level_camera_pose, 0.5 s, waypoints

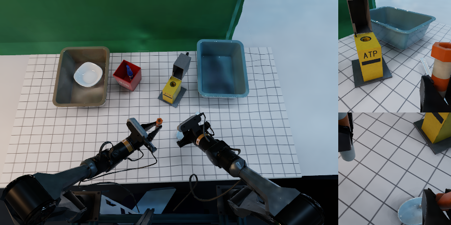R 71 782 211, -41 70 58, 82 1 57, 15. L -37 736 201, 74 26 62, 64 0 -77, 16. Camera 878, 1 94 33, 100 -1 0
R518695303459570558582501557015 L491684300574526562564500423016

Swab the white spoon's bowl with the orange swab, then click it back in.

R519697304460571558582500557000 L491685300574526562564501423000
